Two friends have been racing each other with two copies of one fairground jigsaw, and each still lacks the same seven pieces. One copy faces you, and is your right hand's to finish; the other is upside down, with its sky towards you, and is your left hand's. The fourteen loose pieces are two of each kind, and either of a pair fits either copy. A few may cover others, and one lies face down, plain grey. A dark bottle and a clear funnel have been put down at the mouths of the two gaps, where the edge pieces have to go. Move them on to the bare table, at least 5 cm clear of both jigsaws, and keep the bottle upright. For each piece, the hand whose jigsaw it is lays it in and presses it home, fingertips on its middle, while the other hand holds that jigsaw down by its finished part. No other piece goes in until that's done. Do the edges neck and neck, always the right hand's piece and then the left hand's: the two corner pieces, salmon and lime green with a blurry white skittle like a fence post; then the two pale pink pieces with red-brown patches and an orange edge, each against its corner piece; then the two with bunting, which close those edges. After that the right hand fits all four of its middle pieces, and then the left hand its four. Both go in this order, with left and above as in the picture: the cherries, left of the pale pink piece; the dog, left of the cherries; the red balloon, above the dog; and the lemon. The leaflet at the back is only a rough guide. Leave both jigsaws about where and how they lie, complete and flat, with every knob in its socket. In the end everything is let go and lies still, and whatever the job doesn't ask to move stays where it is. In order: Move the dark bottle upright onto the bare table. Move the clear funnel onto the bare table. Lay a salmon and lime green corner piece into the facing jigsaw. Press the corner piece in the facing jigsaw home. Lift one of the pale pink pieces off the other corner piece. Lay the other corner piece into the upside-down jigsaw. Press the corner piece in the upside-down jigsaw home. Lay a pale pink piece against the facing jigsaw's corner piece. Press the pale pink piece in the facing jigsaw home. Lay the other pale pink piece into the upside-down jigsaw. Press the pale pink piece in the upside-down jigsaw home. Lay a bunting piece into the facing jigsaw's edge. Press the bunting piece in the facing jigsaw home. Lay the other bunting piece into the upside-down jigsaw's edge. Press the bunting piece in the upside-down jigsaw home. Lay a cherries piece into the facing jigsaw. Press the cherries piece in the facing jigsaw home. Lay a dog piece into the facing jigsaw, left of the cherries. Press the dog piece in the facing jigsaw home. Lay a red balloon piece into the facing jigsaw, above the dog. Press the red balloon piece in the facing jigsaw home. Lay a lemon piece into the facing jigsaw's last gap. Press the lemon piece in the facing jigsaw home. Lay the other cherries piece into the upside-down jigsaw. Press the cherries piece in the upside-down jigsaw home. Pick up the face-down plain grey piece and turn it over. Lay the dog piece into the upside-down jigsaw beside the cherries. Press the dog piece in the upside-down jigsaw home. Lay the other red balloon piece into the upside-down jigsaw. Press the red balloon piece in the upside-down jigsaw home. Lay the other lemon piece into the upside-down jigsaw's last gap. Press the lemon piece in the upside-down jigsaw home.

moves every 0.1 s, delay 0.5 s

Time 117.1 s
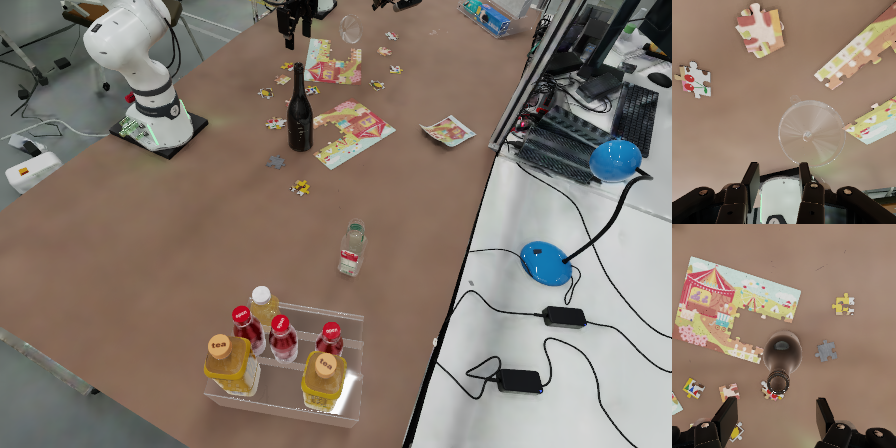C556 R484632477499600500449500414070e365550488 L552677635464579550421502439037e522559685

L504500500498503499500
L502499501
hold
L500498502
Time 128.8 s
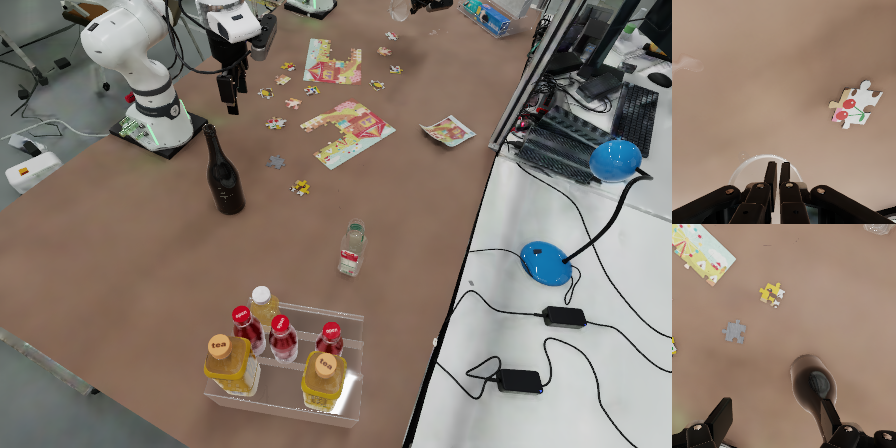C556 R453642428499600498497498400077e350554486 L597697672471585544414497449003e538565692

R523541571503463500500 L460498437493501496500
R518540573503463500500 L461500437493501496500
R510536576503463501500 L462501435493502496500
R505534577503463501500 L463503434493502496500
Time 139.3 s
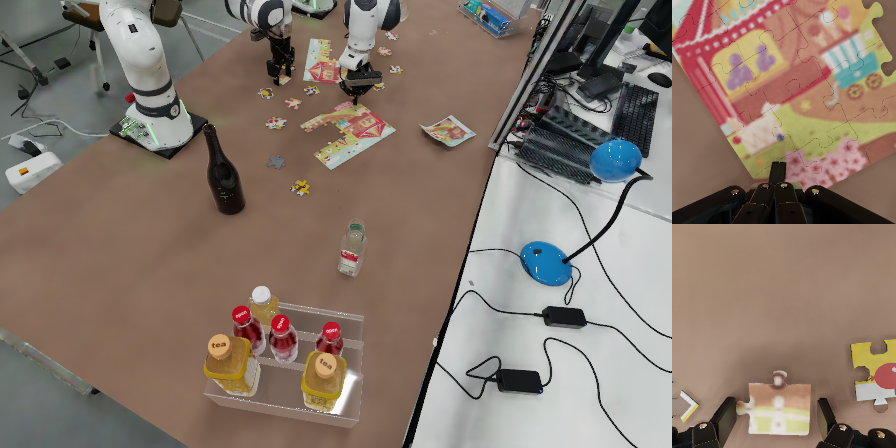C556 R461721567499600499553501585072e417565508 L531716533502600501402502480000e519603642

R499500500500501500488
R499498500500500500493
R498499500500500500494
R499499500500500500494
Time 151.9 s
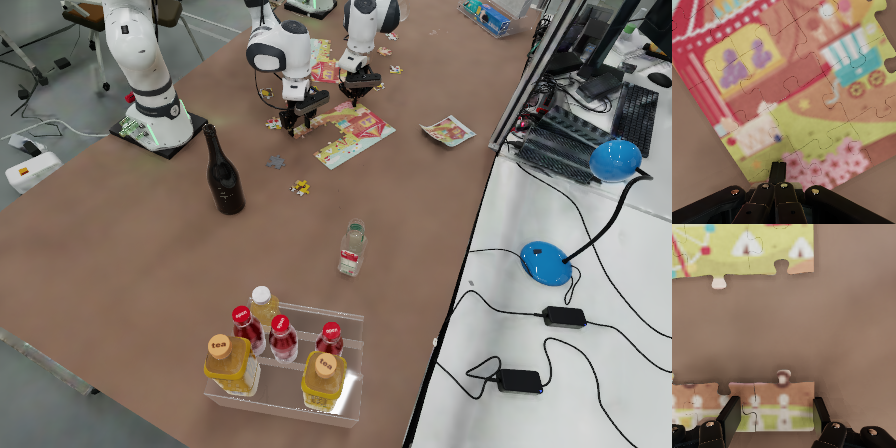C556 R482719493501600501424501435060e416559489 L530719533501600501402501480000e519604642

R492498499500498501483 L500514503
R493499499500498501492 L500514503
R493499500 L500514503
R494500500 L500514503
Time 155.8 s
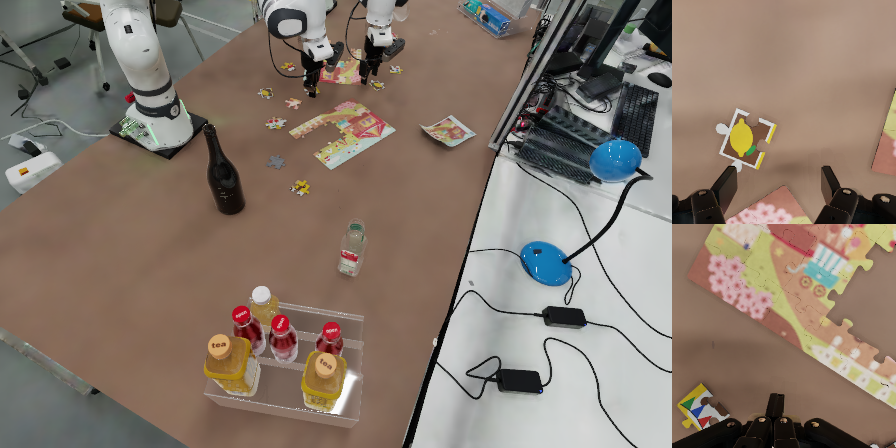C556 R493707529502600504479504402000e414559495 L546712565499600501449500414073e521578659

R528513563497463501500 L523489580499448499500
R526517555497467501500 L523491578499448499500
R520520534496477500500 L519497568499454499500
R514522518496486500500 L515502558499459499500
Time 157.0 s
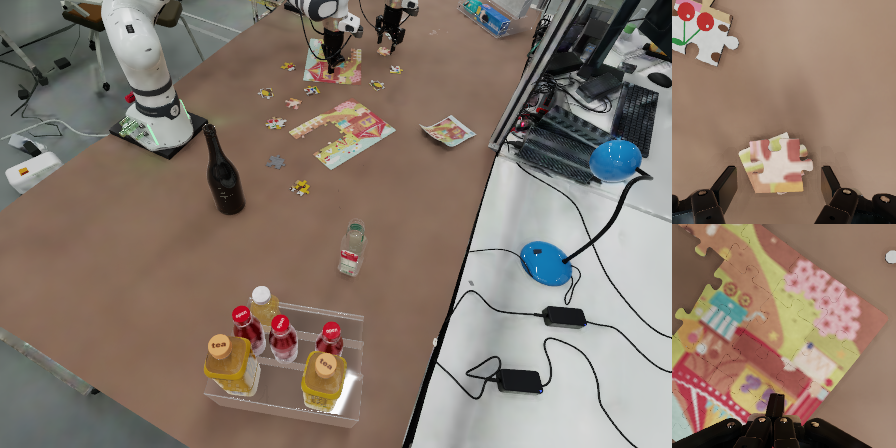C556 R509714575499600504556503417000e433580511 L568715627498600502569502427073e519560682

R501501496497496499500 L500498494
R500501497497497500500 L501498494
R500501498498498500500 L501498494
L501498495
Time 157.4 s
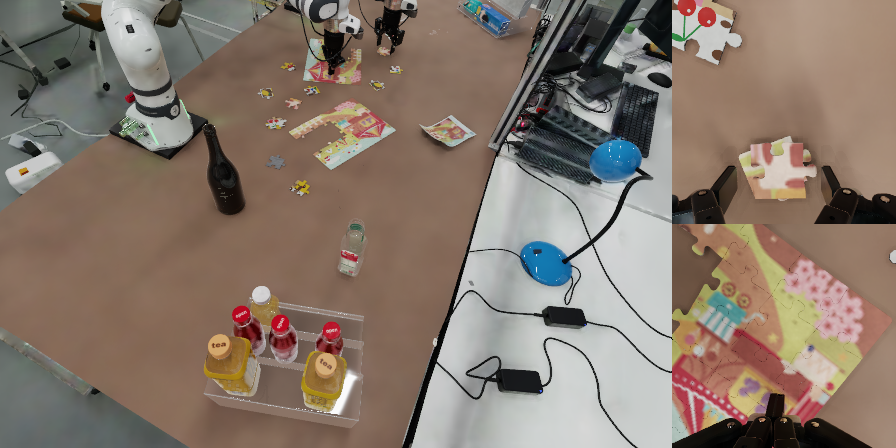C556 R509716575499600504556504417000e434581512 L568717627499600502570502429073e520561681

L501498496
L501498496
L501498497
L501499498
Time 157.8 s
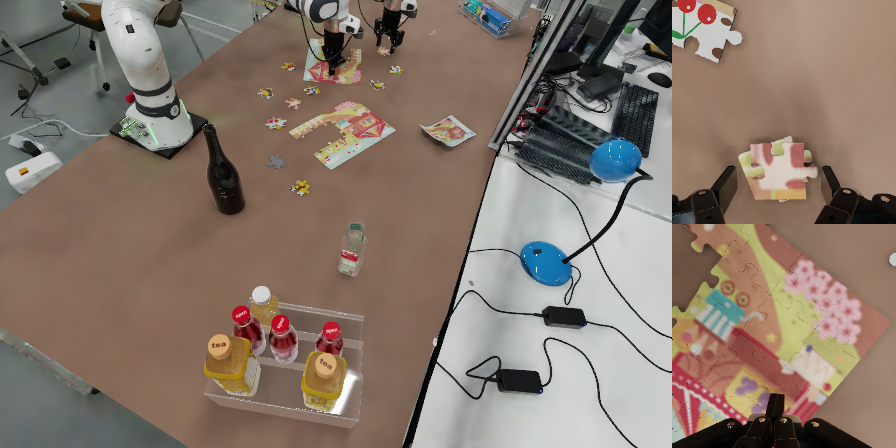C556 R509716575500600502558502419000e434581512 L567718627499600501571502429073e520561680

hold
hold
hold
hold
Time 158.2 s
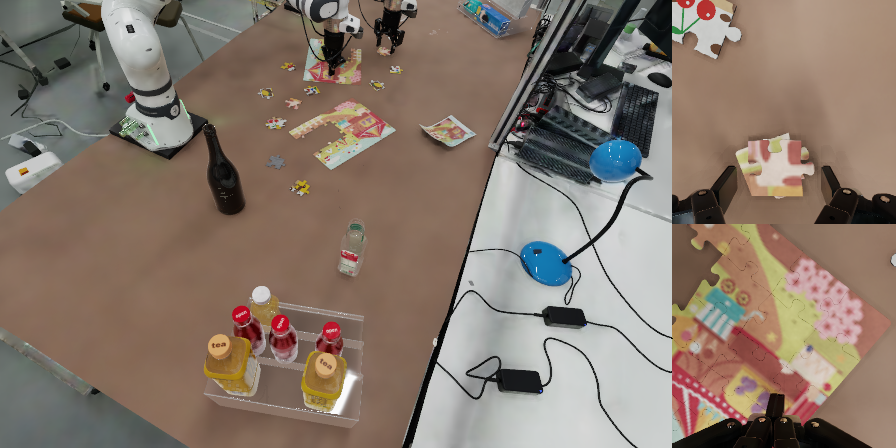C556 R509716575499600501559501419000e434582512 L567717626499600500572501430073e520561680

L501496501
L502492502
L502495502
L501498503
L500500504
L500502504
L500502504
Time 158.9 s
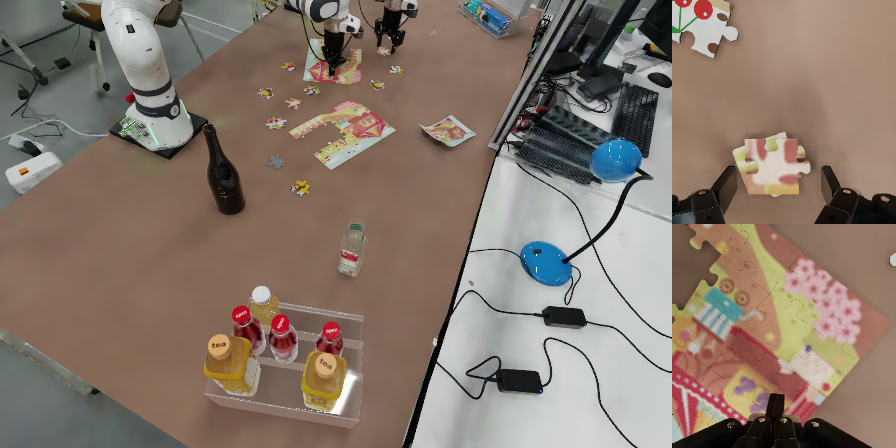C556 R510716575500600501559501419000e434582512 L568717626499600500572501430073e520561680

L500502504
L500501504
L500501504
L500501504
L501500504
L501500503
L501500502
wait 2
L500501500
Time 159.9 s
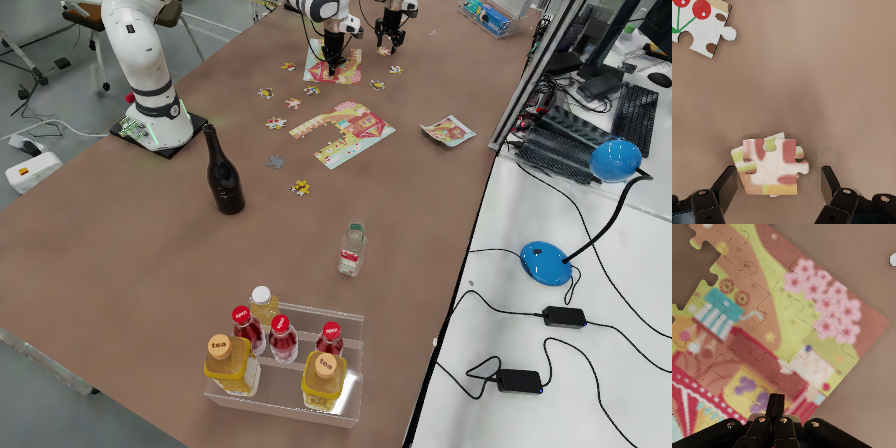C556 R510716575500600501559501419000e434582512 L568717626499600500572501431073e520561680

L500502500
L500503500
L500505500
L501506500
L501506499
L502506498
L502506497
L502505496
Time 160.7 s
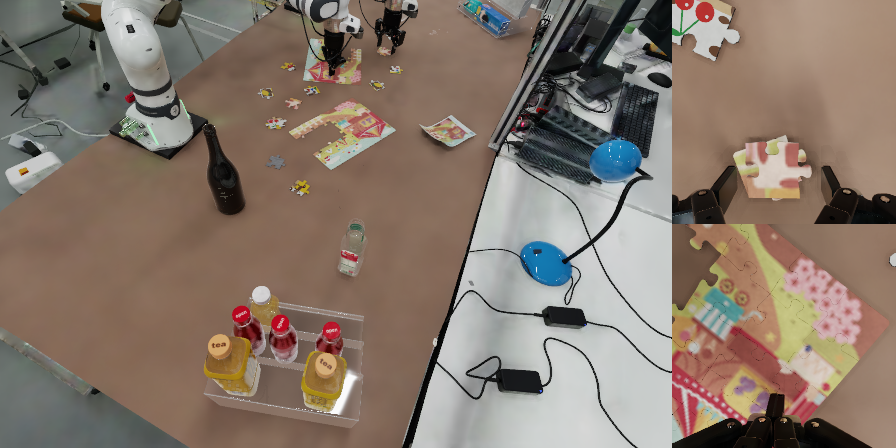C556 R510716575500600501559501419000e434582512 L568717626499600501572502431073e520561680

L503504495
L503503495
L503502495
L503502495
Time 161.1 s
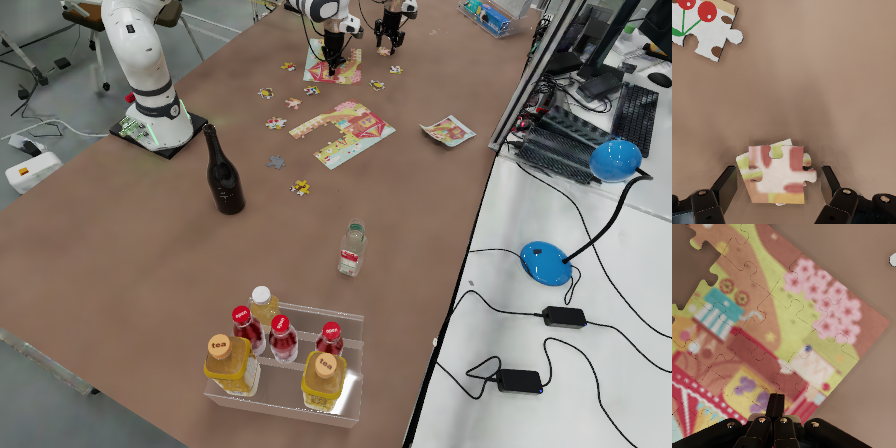C556 R510716575500600501559501419000e434582512 L568719627498600502572503431073e521562679

L503502495
L503502495
L502502496
L501501498
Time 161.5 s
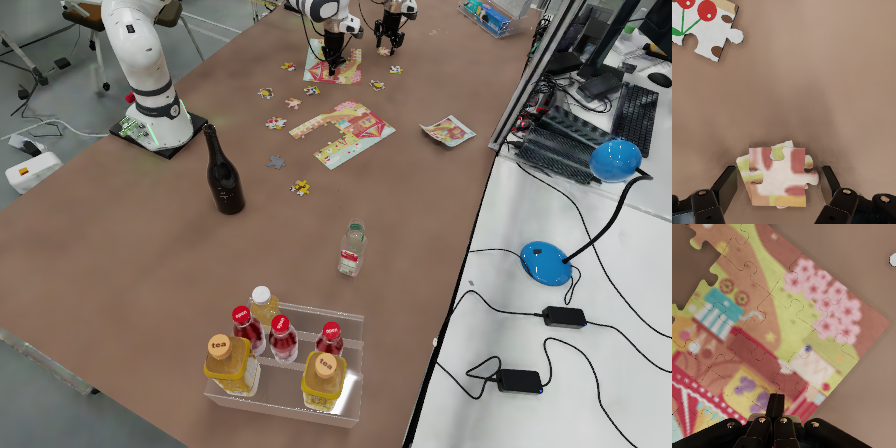C556 R510716575500600501559501419000e434582512 L568719628498600502572503431073e521562679

hold
hold
hold
L499499500501500500495
L499499500501500500495
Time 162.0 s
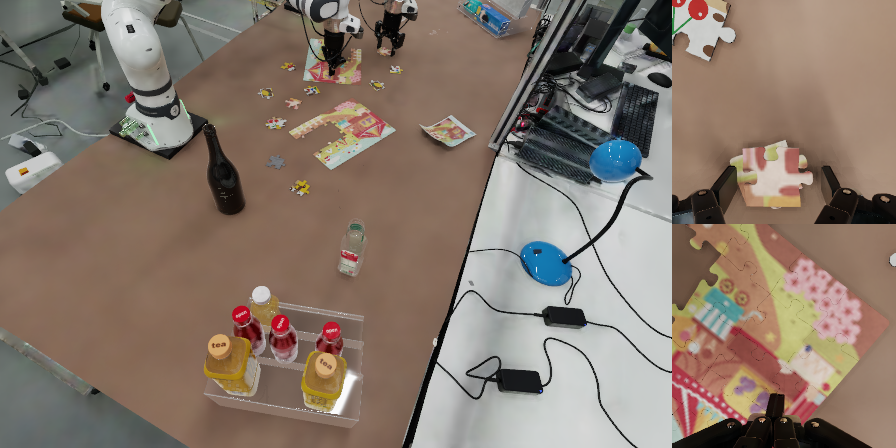C556 R510716575500600501559501419000e434582512 L568720627499600501572502430073e522563678

hold
hold
L499500501501500500495
L499500501501500500495
hold
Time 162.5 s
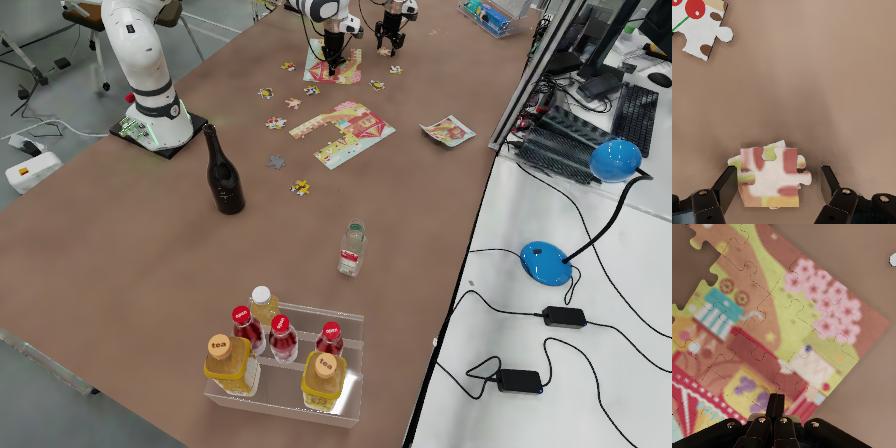C556 R510716575500600501559501419000e434582512 L569720626499600501572501430070e522563678

hold
L499500501501500500495
L499500501501500500495
L499500501501499500489
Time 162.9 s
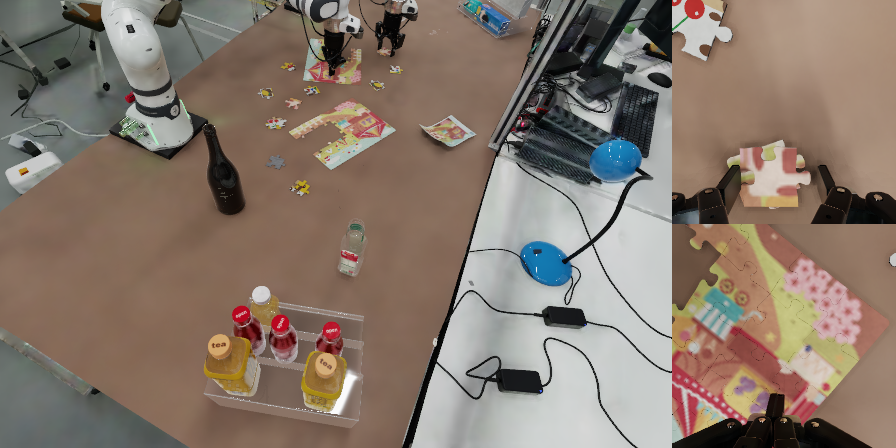C556 R510716575499600501559501419000e434582512 L569720626499600501572501430065e522563678

L501500500500499499492
L501500500500499499494
L501500500500499499494
L501500500500499500494
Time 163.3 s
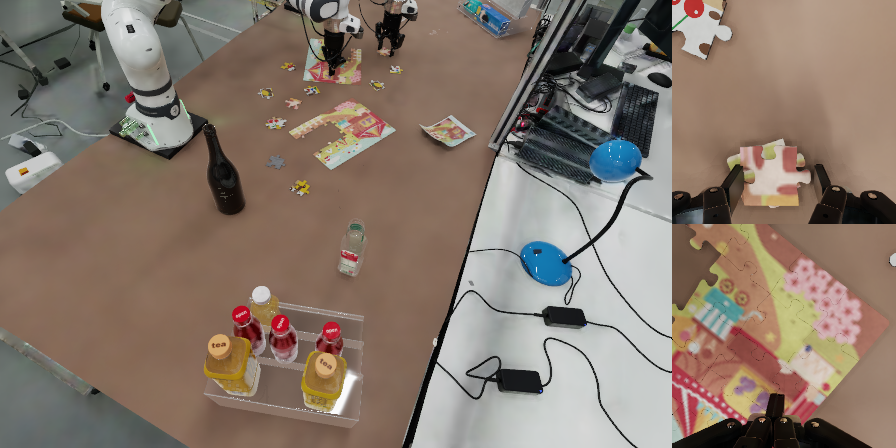C556 R510716575499600501559501419000e434582512 L568720626499600501571501430060e522563678

hold
hold
hold
L501498500500500500460
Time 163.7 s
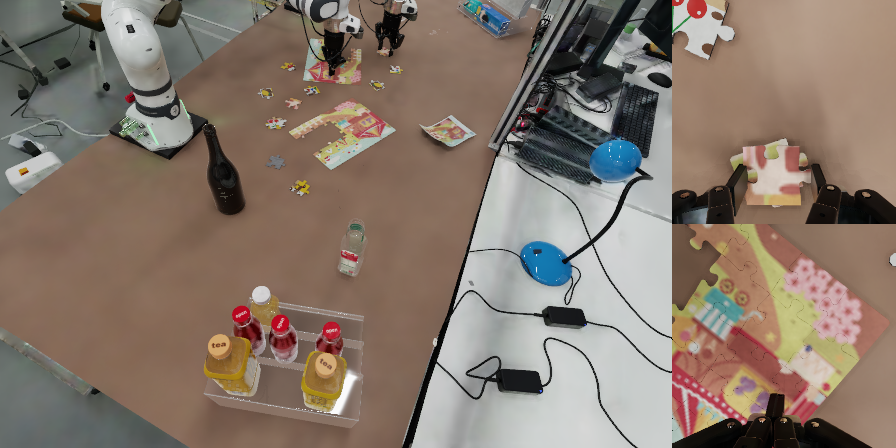C556 R510716575499600501559501419000e434582512 L568720626499600501571502430057e522563678

L501496500
L501492500
L500487500
L495479509500508500490
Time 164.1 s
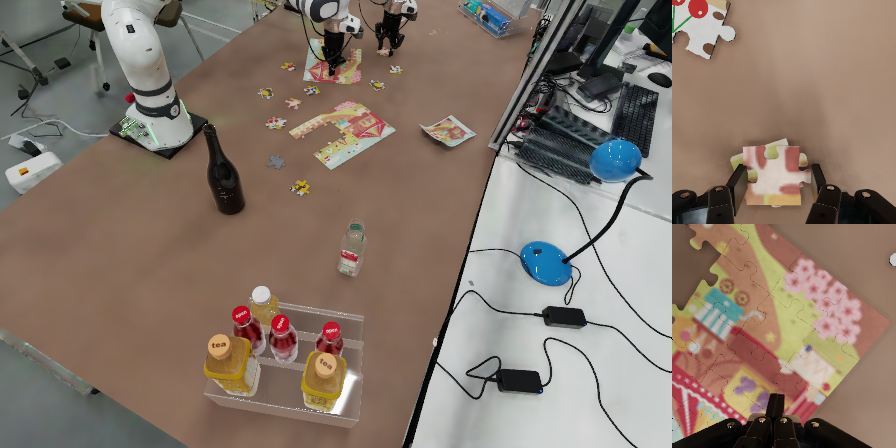C556 R510716575499600501559501419000e434582512 L568720626499600501572502430057e521563678

L489471517500515500490
L479471536500526501490
L469474553500534501490
L463481567500538501490
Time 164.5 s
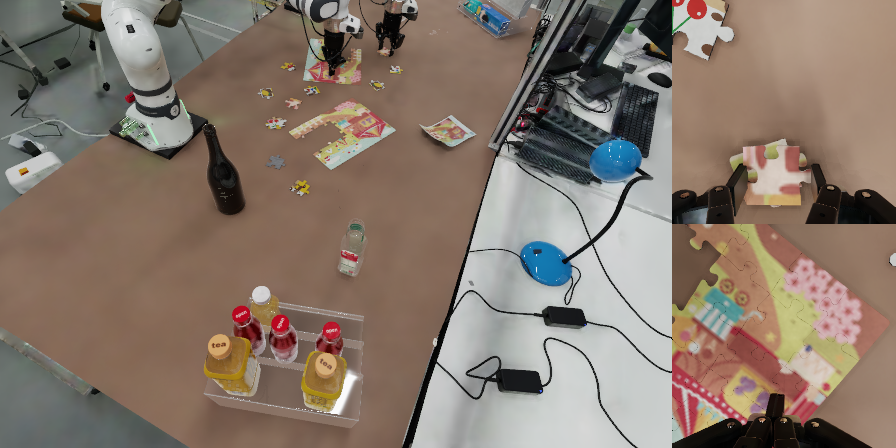C556 R510716575499600501559501419000e434582512 L569720626499600501572501431057e521562679

L461486572499540501490
L465493563498536500490
L470499554497532500490
L479503535497521499490
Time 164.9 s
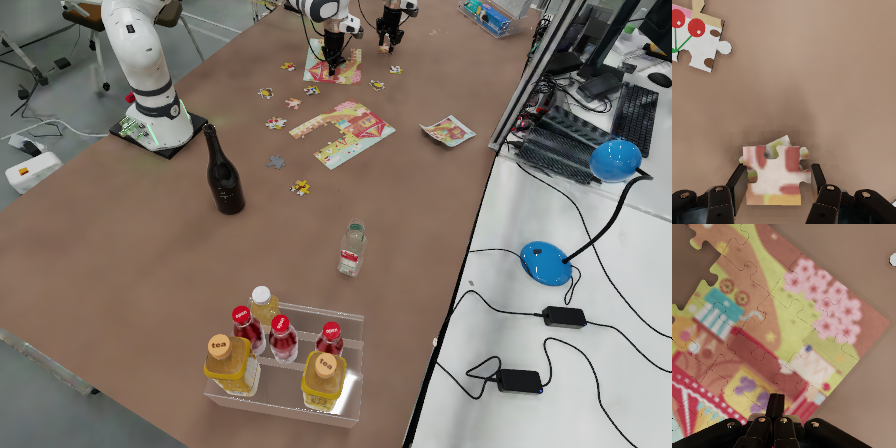C556 R510716575499600501559501419000e434582512 L567715629500600502561501420057e519559683

L487506521497513499490
L494506511497508499490
L498506506498505499490
L500507504498504499490
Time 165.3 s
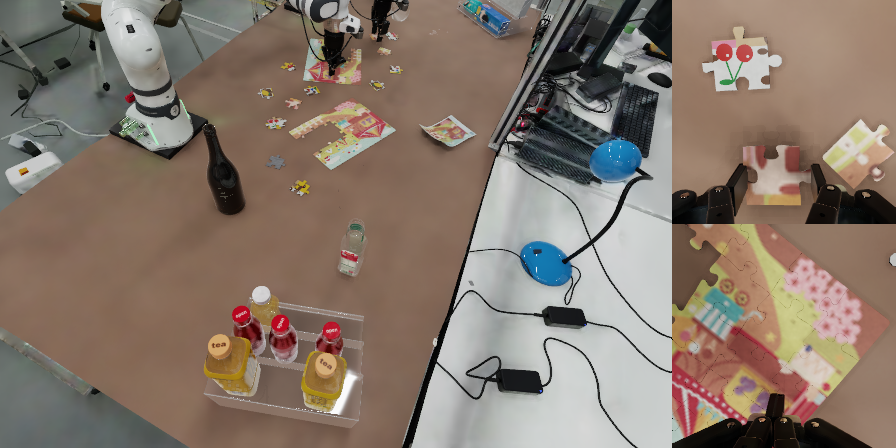C556 R510716575499600501559501419000e434582512 L557714647499600504529504404057e514554693

L501508504498503499490
L501507504499503499490
L501506504499503500490
L501505503499503500490
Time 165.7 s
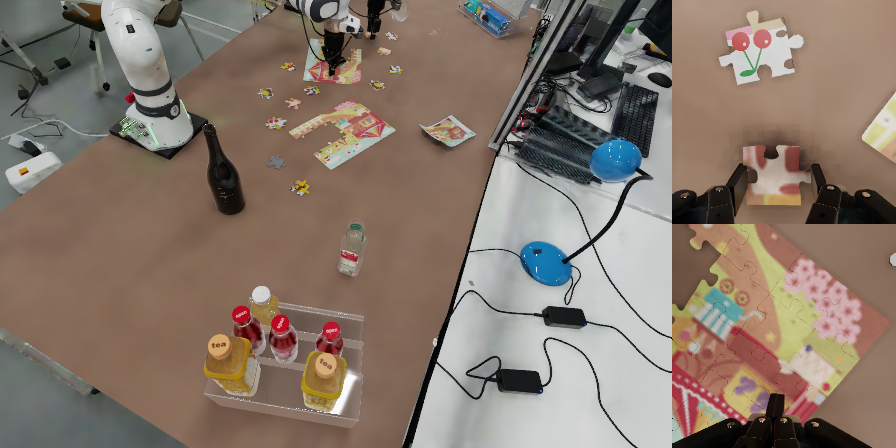C556 R510716575499600501559501419000e434582512 L553716653499600503517503402057e513553695

L502504502498503499490
L502503501498502499490
L502502501498502499490
L502501502
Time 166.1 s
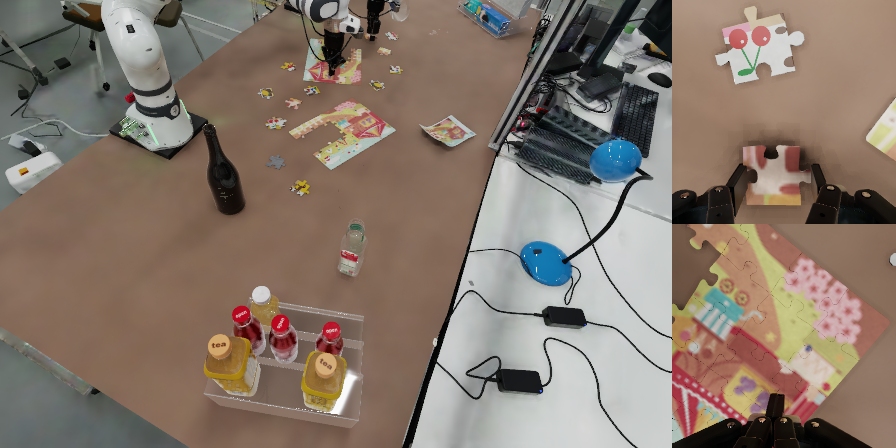C556 R510716575499600501559501419000e434582512 L553718654499600503516503401057e515554693

L502500502
L502500502
L501500502
L499500502
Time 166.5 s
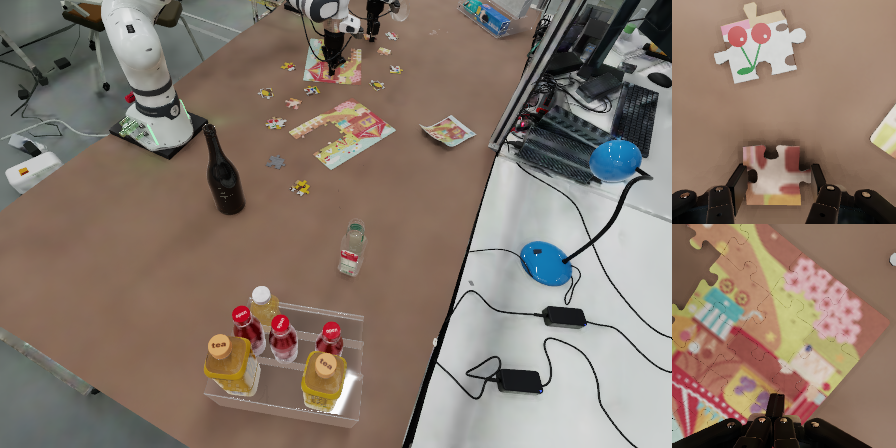C556 R510716575499600501559501419000e434582512 L553719654499600503516503401057e515555692

L498500501
L498499501
L498499500
hold
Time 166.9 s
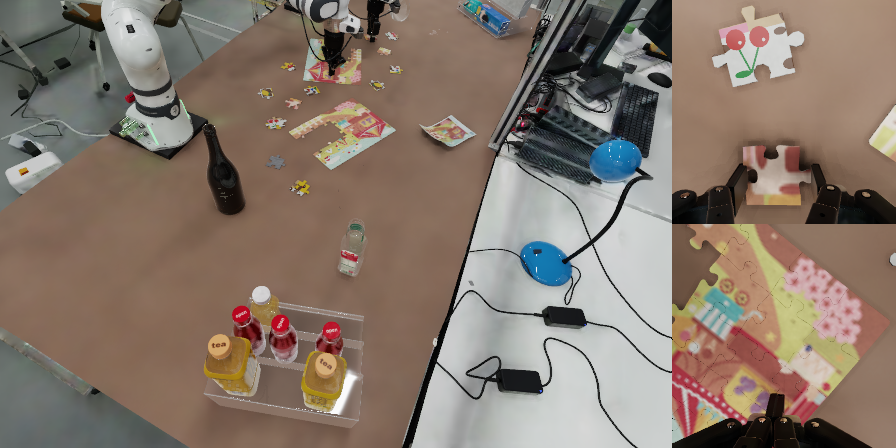C556 R510716575499600501559501419000e434582512 L554720654500600502515502401057e516555692

L499499499500500500514
hold
hold
L500499500500500500496
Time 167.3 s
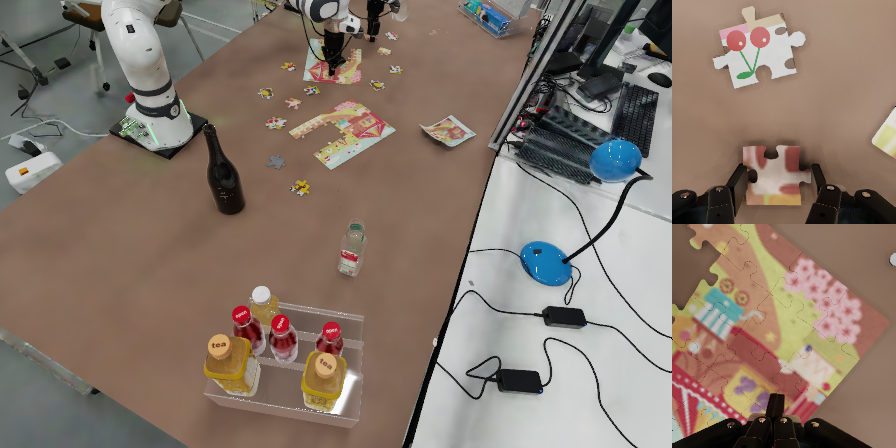C556 R510716575499600501559501419000e434582512 L553720654500600501514501401057e516555692

L500499500500500500488
L500499500500500500488
hold
hold
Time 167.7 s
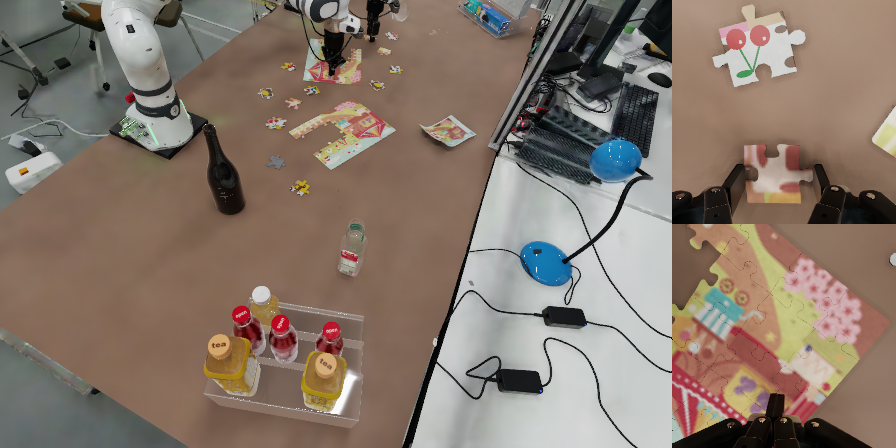C556 R510716575499600501559501419000e434582512 L553720654500600501514501401066e516555692

L500497500
L500494500
L500491500500500500509
L499489500500500501509
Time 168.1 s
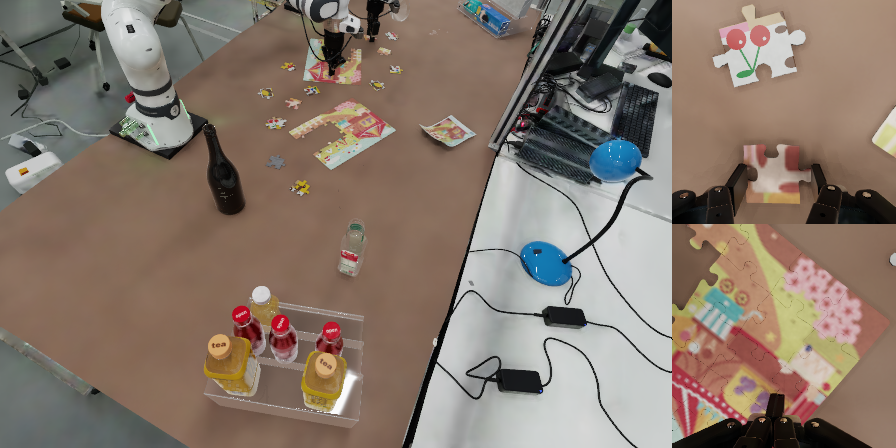C556 R510716575499600501559501419000e434582512 L553720654500600501514501401057e516555692

L498487502501500501507
L497485503
L501482494502507501500
L505479486502513501500
L513482470502522501500
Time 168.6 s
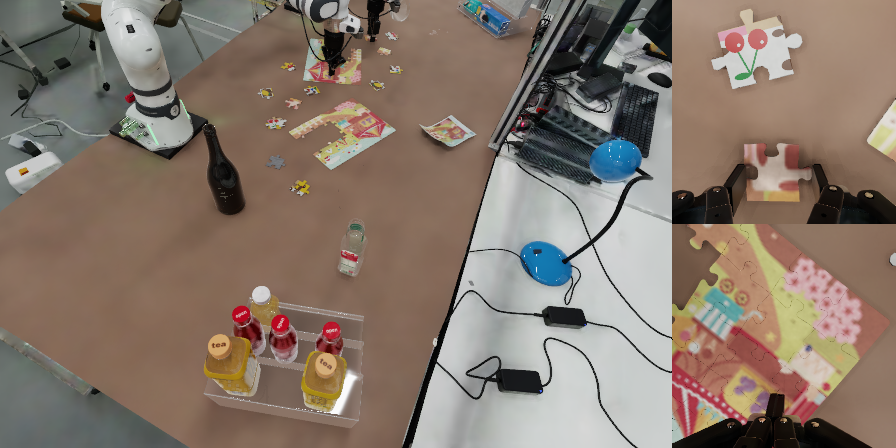C556 R510716575499600501559501419000e434582512 L554719654501600500514500401063e515554693

L521486456502529501500
L526494447502532501500
L528502442503534502500
L525513449503529502500
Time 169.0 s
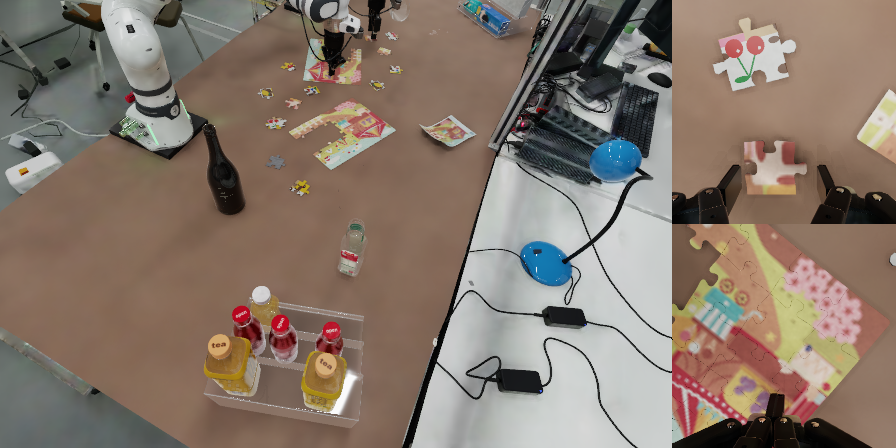C556 R510716575499600501559501419000e434582512 L554715653501600500511500401067e513553696

L523521456504524502500
L516526472504515503500
L511527485504508503500
L507524494504504502500
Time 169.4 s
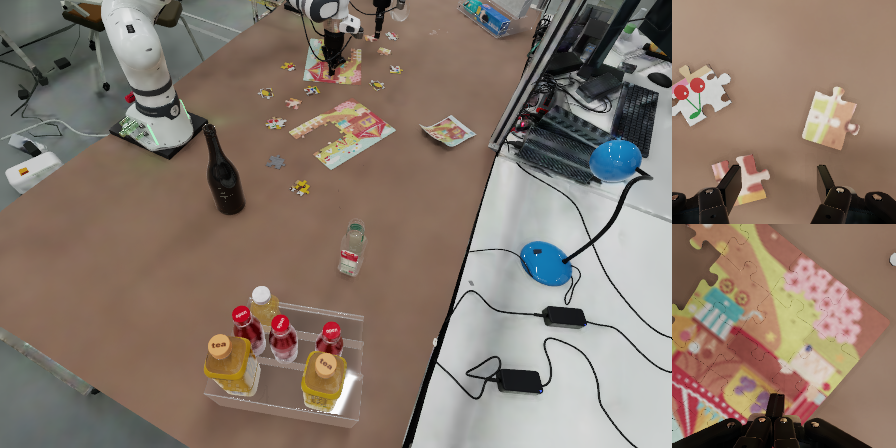C556 R510716575499600501559501419000e434582512 L559709641502600499482499402067e512553695

L505521498503502502500
L504517498
L505514498
L505511498
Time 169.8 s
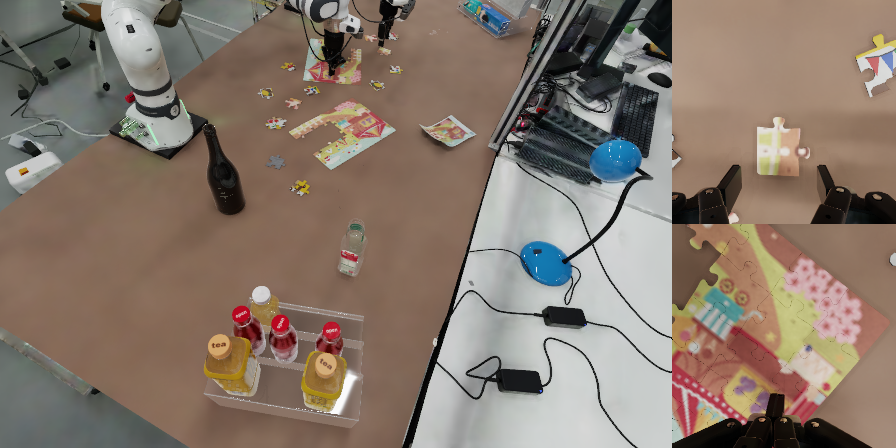C556 R510716575499600501559501419000e434582512 L565711629502600498460499408067e517557688

L505510497
L505509497
L505508497
L505508498
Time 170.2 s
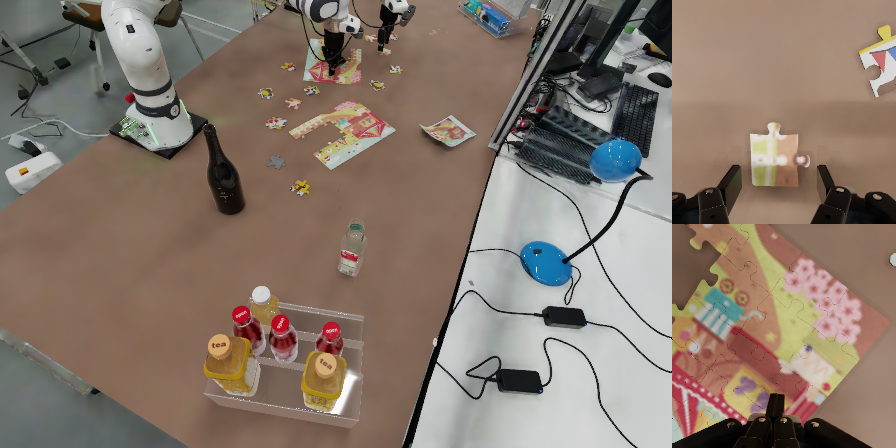C556 R510716575499600501559501419000e434582512 L565715628500600500458501409067e520559684

L505507498
L504506499
L503503499
hold
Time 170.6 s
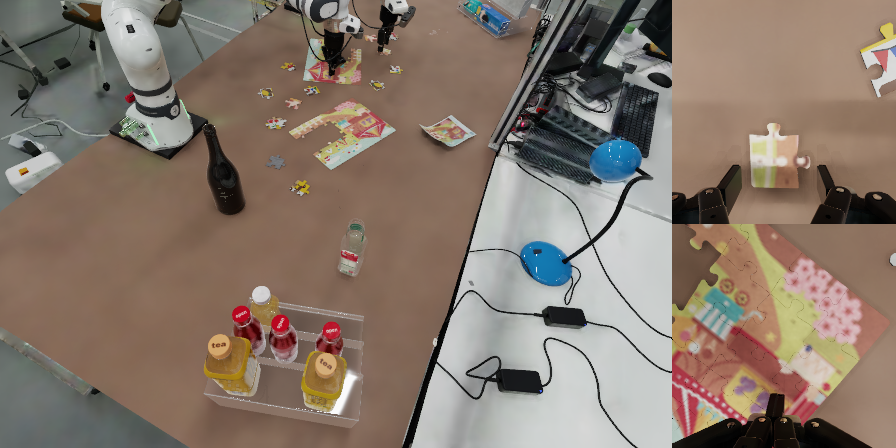C556 R510716575499600501559501419000e434582512 L565716628500600501458501409067e521560684

hold
hold
L499498501
L499498501
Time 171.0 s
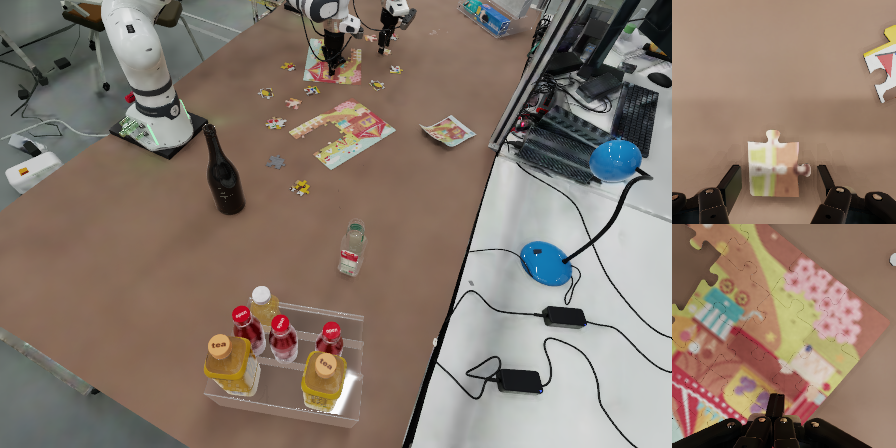C556 R510716575499600501559501419000e434582512 L566718628500600501458501409067e522561682

L499498501
L499498501
L499498501
L499498501
L499499501
L499498501
L499499501
L499499501
L499499501
L499499501
L498499502
L498500502
L498500502
hold
L499501500
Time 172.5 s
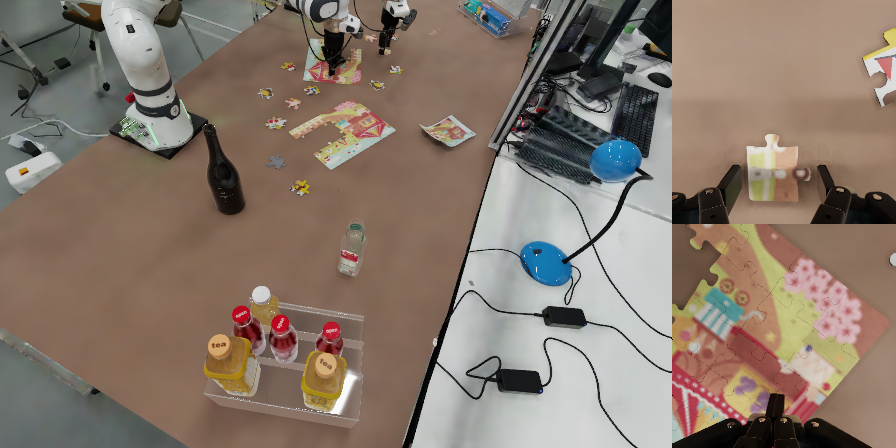C556 R510716575499600501559501419000e434581512 L567718627500600501458501409067e523561682

L499503500
L499504499
L499505499
L500506498
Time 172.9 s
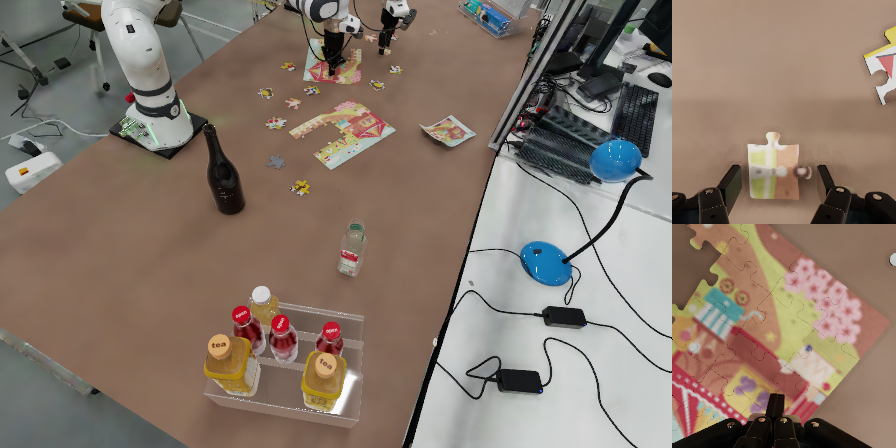C556 R510716575499600501559501419000e434581512 L566718628500600501458501409067e522561682

L500508498
L500508498
L501508498
L501508497
L501507497
